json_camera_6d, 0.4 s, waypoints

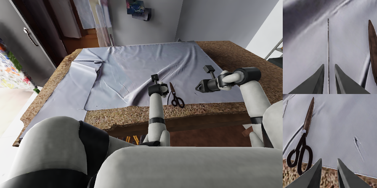R 343 -33 645, -25 15 96, 96 -6 26, 23. L 123 -15 755, 21 0 98, 95 -23 -20, 16. Base. Camera 551, 1 -70 -72
{"right": {"position": [0.343, -0.033, 0.645], "rotation": [-0.100, -0.987, 0.124, 0.963, -0.064, 0.263], "gripper": 0.023}, "left": {"position": [0.123, -0.015, 0.755], "rotation": [-0.228, -0.972, 0.050, 0.952, -0.233, -0.199], "gripper": 0.016}, "base": [0.000, 0.000, 0.000]}

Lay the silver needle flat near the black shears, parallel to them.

{"right": {"position": [0.343, -0.033, 0.645], "rotation": [-0.100, -0.987, 0.124, 0.963, -0.064, 0.263], "gripper": 0.024}, "left": {"position": [0.095, -0.046, 0.710], "rotation": [-0.199, -0.977, 0.079, 0.955, -0.212, -0.208], "gripper": 0.016}, "base": [0.000, 0.000, 0.000]}
